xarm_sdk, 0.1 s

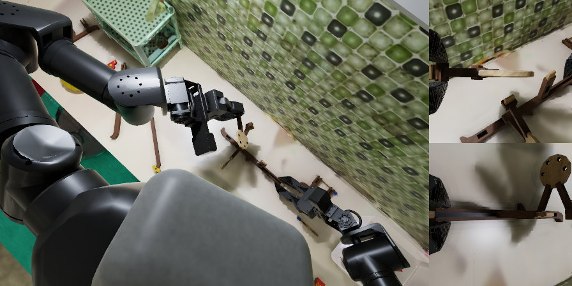R 308 -145 13, -1 71 -71, 100 0 -1, 16. L 354 116 171, 47 -41 -79, -66 44 -61, 22. Camera 160 37 851, 11 10 -99, 67 -74 0
right.set_servo_cartesian([308.1, -145.1, 13.0, -179.3, -45.1, 89.7])
right.set_gripper_position(147)
left.set_servo_cartesian([353.5, 115.6, 171.5, -142.0, -3.7, -126.5])
left.set_gripper_position(207)

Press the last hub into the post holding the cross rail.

right.set_servo_cartesian([308.0, -145.4, 13.0, -179.2, -45.1, 89.7])
right.set_gripper_position(0)
left.set_servo_cartesian([340.0, 107.9, 175.2, -147.1, 9.3, -138.7])
left.set_gripper_position(0)
